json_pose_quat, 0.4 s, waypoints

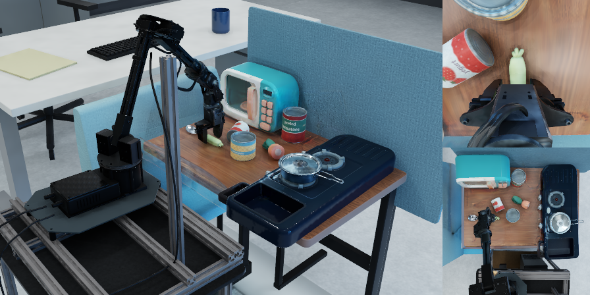R 336 109 17, 2 2 -100, -100 0 -2, 40. Camera -464 -926 693, 55 68 -48, 78 -63 0
{"arm": {"position": [0.336, 0.109, 0.017], "rotation": [0.014, -0.707, 0.707, -0.002], "gripper": 0.040}}

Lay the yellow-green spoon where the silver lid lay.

{"arm": {"position": [0.334, 0.108, 0.016], "rotation": [0.005, -0.709, 0.705, 0.005]}}
